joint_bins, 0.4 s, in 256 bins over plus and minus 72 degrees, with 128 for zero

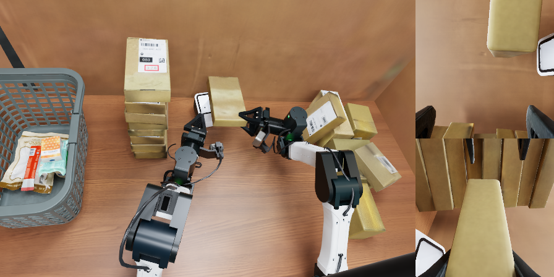R joints 3 137 87 55 -73 -83, 526 -61 174, 24 97 4, 2 -5 100, 38. L joints -18 109 46 66 1 91, 485 84 203, 94 -33 7, 6 -2 -100, 69. Camera -17 198 921, 52 -16 -84, -9 -99 13

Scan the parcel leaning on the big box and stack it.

134 143 142 130 135 125 0 133 156 143 148 145 134 172
